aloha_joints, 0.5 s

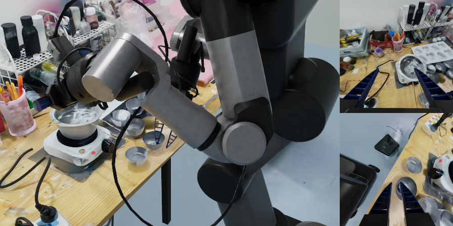R joints -49 -29 88 -105 -34 37 -110, 172 125 21, -3 65 -76, 89 36 27, 23. L joints 17 15 36 -143 -125 -78 -64, 334 321 228, 78 -20 -60, -25 -97 -1, 102. Camera -274 895 746, 39 -72 -58, -88 -48 0
[0.289, 0.257, 0.621, -2.492, -2.187, -1.367, -1.123, 1.00, -0.859, -0.514, 1.538, -1.835, -0.601, 0.643, -1.917, 0.23]

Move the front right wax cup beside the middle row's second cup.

[0.289, 0.257, 0.621, -2.492, -2.187, -1.367, -1.123, 1.00, -0.887, -0.576, 1.512, -1.963, -0.615, 0.711, -1.885, 0.24]
